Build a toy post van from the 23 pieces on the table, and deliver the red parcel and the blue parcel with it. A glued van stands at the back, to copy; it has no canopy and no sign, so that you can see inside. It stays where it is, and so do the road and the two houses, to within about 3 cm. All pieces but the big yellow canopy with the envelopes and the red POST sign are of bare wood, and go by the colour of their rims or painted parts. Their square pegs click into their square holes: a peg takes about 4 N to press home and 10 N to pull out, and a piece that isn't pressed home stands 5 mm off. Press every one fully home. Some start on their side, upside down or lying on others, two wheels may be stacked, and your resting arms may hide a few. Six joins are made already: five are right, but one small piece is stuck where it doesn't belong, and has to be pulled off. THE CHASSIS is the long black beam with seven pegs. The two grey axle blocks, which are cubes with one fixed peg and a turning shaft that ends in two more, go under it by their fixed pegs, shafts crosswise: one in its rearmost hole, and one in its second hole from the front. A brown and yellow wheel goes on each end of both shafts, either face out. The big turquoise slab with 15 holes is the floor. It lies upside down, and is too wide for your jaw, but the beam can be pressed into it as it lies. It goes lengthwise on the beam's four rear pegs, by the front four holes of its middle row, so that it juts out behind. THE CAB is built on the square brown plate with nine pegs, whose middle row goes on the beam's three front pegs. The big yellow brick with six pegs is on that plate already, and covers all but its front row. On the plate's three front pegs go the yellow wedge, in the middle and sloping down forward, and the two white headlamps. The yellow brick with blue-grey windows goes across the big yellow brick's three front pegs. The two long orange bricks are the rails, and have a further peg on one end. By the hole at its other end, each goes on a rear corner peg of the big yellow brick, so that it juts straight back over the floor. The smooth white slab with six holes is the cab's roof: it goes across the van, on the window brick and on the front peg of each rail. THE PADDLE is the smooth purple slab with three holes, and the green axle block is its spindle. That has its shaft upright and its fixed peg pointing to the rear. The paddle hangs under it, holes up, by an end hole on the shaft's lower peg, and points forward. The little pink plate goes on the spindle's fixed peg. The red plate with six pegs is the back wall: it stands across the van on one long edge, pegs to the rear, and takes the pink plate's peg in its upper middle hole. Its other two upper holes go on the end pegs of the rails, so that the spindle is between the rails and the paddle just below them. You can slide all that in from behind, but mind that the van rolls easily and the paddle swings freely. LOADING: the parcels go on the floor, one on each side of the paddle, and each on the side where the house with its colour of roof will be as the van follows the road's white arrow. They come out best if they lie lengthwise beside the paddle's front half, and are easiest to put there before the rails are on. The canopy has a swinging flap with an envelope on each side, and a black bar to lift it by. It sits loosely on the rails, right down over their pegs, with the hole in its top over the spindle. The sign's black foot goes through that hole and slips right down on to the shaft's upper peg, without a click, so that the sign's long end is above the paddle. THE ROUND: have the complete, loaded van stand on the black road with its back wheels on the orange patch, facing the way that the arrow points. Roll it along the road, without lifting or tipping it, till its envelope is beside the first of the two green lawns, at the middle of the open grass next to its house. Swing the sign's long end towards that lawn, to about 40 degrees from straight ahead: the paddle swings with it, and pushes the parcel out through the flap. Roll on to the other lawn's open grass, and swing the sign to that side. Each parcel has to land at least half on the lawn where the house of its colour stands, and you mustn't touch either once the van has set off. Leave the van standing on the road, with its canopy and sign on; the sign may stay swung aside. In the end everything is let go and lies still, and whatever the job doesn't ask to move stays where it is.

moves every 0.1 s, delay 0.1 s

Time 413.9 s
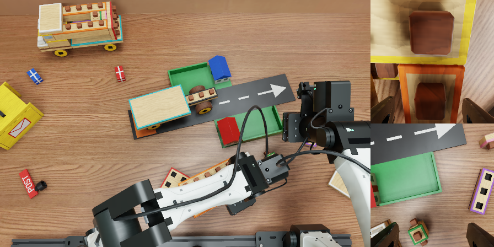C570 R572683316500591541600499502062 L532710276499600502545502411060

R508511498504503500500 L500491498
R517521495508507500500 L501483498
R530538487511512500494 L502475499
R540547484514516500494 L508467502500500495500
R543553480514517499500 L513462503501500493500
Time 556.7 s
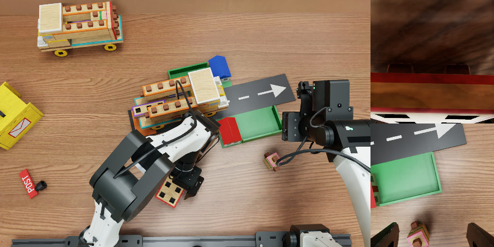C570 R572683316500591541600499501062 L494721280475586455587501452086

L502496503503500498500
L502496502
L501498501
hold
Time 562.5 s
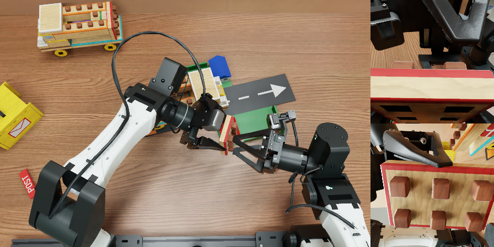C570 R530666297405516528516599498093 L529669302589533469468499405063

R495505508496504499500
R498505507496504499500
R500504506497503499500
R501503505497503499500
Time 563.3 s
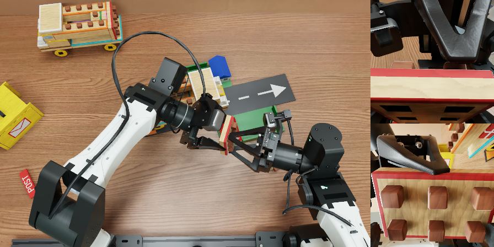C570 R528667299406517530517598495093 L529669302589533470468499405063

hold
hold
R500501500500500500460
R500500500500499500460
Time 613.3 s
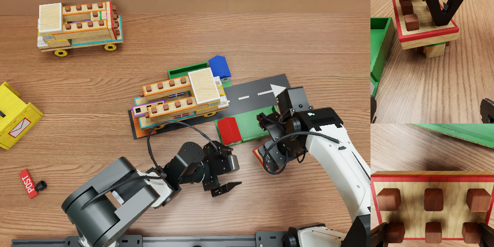C570 R565703300501600500588499548077 L539711294589542518520499402092

R501505497
R501506496
R501506496
R501505496
R501506495
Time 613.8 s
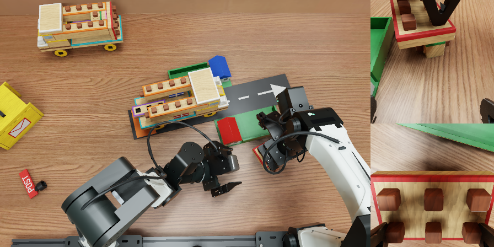C570 R565703301501600500588499548077 L539711294589542518520499402092

R501505495
R501505495
R501505495
R501505495
R501505495
R501505495
R501505495
R501504494
R501504493
R501504493
R501504494
R501504494
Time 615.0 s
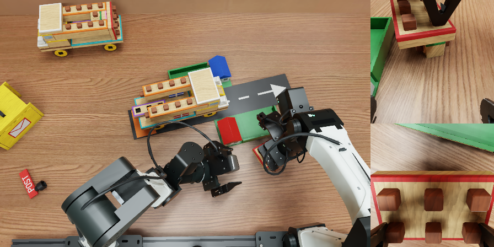C570 R565703300501600501588499548077 L539711294589542518520499402092

R501504494
R501504494
R501504494
R501504494
R501504494
R501504494
R501504494
R501504495
R501504495
R501504495
R500504493
R500504492
R501504492
R500504493497501499490
R500504494497501499490
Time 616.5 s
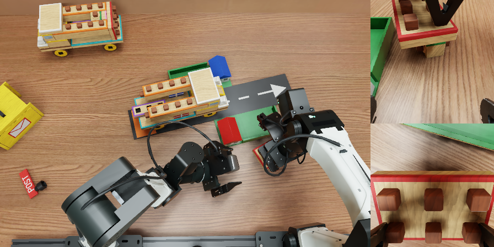C570 R565703300501600501588499548077 L539711294589542518520499402092

R500504494497500500490
R500504494497500500490
R500504494497500499490
R500504494497500499490
R500504494497501499490
R500504494497500500490
R500504494497500500490
R500504494497500499490
R500504494497501499490
R500504494497501499490
R500504493497500500490
R500504492497500500490
R500504492497500499490
R500504492497500499490
R500504493497500499490
R500504493497500500490
R500504493497500500490
R500504493497500500490
R500504493497500499490
R500504493497501499490
R500504493497500499490
R500504493497500500490
R500504493497500500490
R500504493497500500490
R500504493497500499490
R500504492497501499490
R500504491497501499490
R499504491497500500490
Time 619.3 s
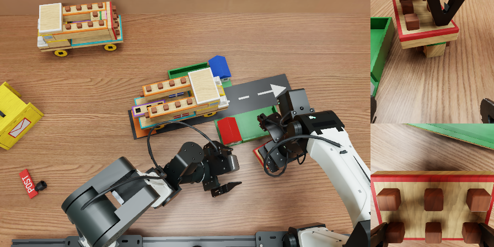C570 R565703300501600502588499548077 L539711294589542518520499402092

R499504492497500500490
R499504492497500500490
R499504492497500499490
R499504493497500499490
R499504493497500499490
R500504493497501500490
R499504493497501500490
R499504493497500500490
R499504493497500499490
R499504493496500499490
R499504493497500499490
R499504494497501500490
R499504494497501500490
R499504493497501500490
R499504492497500499490
R499504492497500499490
R499504492497500499490
R499504493496501500490
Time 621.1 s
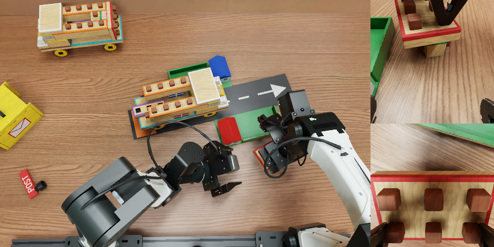C570 R565703299501600502588498548077 L539711294589542518520499402092

R499504493496501500490
R499504493497501500490
R499504494497500499490
R499504493497500499490
R499504493497500499490
R499504493497501500490
R499504493497501500490
R499504493497501500490
R499504493497500499490
R499504493496500499490
R499504492496501499490
R498504492497501500490
R498504493497501500490
R499504493497501500490
R499504493497501499490
R499504493497501499490
R499504493497501499490
R499504492497501500490
R499504492497501500490
R498504492496501500490
R498504493496501499490
R499504494497501499490
R499504494497501499490
R498504494497501500490
R498504494497501500490
R499501498498500500490
R500498502500500500490
R499496502
R498494502
R498491503
R498488503
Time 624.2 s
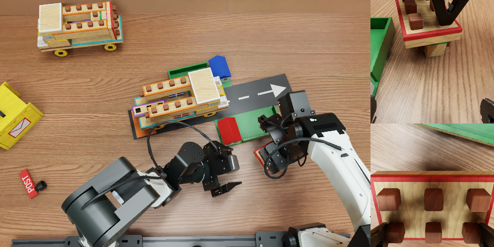C570 R566703299501600502588498548077 L539711294589542518520499402092

R498488504
R497489508
R497489510503500500490
R497489510503500500490
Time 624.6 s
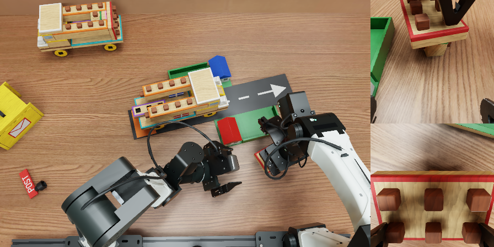C570 R566703297502600499588499548077 L539711294589542518520499402092

R496488510504500500490
R496487510504499501490
R497490508503500501490
R498494504
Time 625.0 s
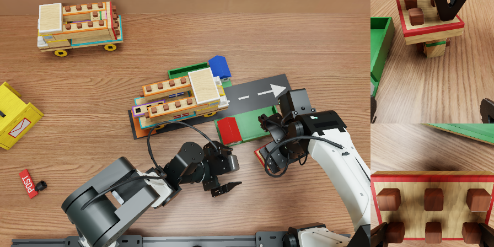C570 R566701299501600501588498548077 L539711294589542518520499402092

R499497502
hold
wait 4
R496499499499500500490
R493498498498500500490
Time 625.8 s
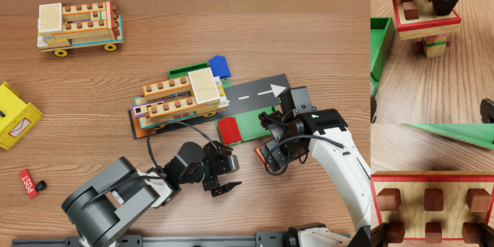C570 R565700300501600502588498548077 L539711294589542518520499402092

R494499499
R498501500
R502503499
R503505500
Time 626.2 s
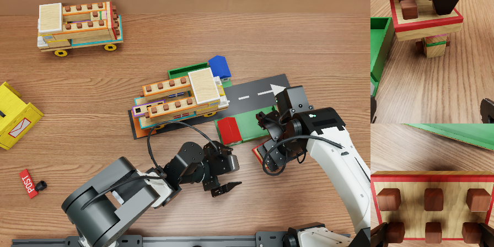C570 R564699299501600502587498549077 L539711294589542518520499402092

R504507500
R504509499
R504510498
R503511498
R503512498
R503512496497500500490
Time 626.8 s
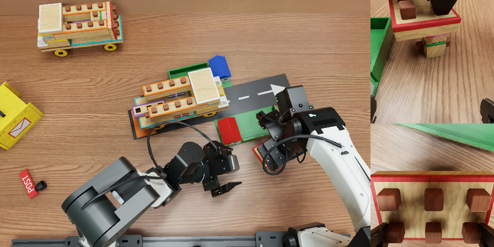C570 R564700300501600502588498548077 L539711294589542518520499402092

R504511495497500500490
R504511495497500500490
R503511495497500500490
R503511495497500500490
R502508495497499500490
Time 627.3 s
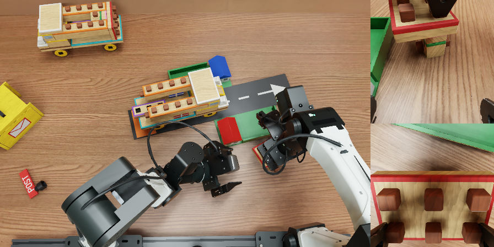C570 R564701300502600501588498548077 L539711294589542518520499402092

R501505497
R500502499
hold
hold
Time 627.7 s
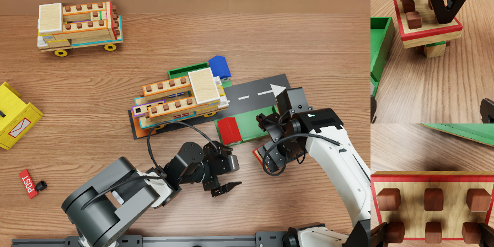C570 R565702299502600499587499549077 L539711294589542518520499402092

hold
R500498500
R500495500
R498494500
R496493500
R497493501
R498493502
R500495503
